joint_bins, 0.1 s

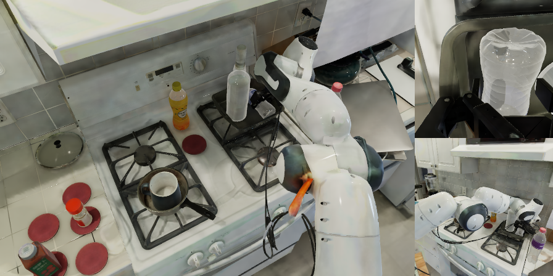R joints -12 61 -1 -53 20 120 -37, 818 -107 46, 18 26 -95, -31 93 20, 66. Camera -4 260 959, 60 -11 -79, -18 -98 0

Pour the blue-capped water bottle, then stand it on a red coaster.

128 128 128 128 128 128 128 78
